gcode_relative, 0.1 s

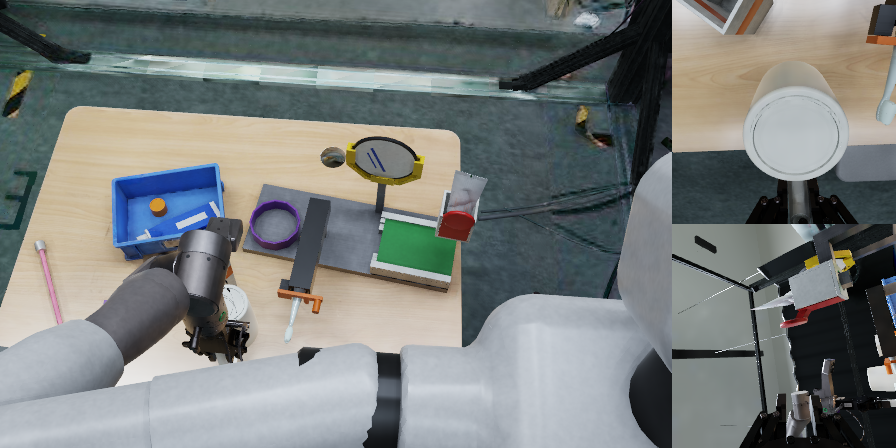R 274 -26 170, 49 79 38, -18 51 -84, 22. L 172 417 140, -2 0 -100, 0 -100 0, 17. Camera -147 225 1115, 49 4 -87, 8 -100 0

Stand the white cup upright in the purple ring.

T1 G91 G1 X0.0 Y0.0 Z0.0 A0.0 B0.0 C0.0 S22.0
T2 G91 G1 X3.2 Y-0.6 Z4.4 A-0.1 B-0.6 C-0.1 S0.0
